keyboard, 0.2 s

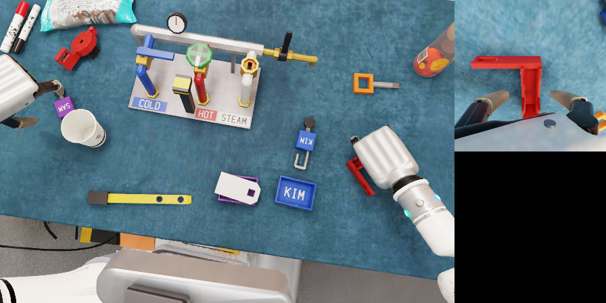R 308 709 149, 19 97 13, -53 -1 85, 54, tips -3 61 127, -3 135 134, -9 86 77, -27 85 72, -46 91 69. L -337 563 216, 15 98 14, 70 -20 68, 62, tips -2 56 136, -1 137 144, 10 86 85, 28 87 81, 46 93 78. Camera 755, -1 97 22, 100 1 0

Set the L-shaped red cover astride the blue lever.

R> d4 f11 w3 x3 L> z7
